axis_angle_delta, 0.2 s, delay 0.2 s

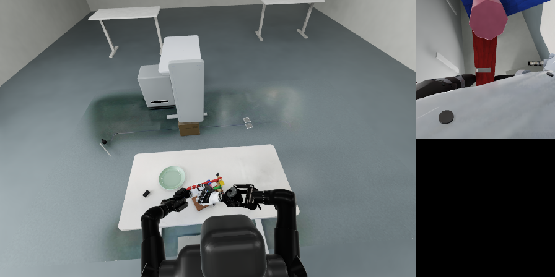R 429 91 255, 78 62 9, -14 30 -94, 18, tips -26 118 185, -32 163 205, -38 125 157, -59 130 148, -79 136 140. L 458 30 53, -26 -67 -70, 94 -34 -3, 55, tips 9 104 197, 10 191 202, 23 127 151, 45 133 146, 66 138 140. Camera -45 34 1238, 65 -2 -76, -5 -100 -2

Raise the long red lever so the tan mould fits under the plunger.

right position: 0.0 0.0 0.0; rotation: -0.88 -0.28 0.38 0.1; gripper: 0.0; thumb: 0.0 0.0 0.0; index: 0.0 0.0 0.0; little: 0.0 0.0 0.0
left position: -0.1 0.0 -0.6; rotation: 0.00 0.97 -0.23 0.1; gripper: 0.9; thumb: 0.0 0.0 0.0; index: 0.0 0.0 0.0
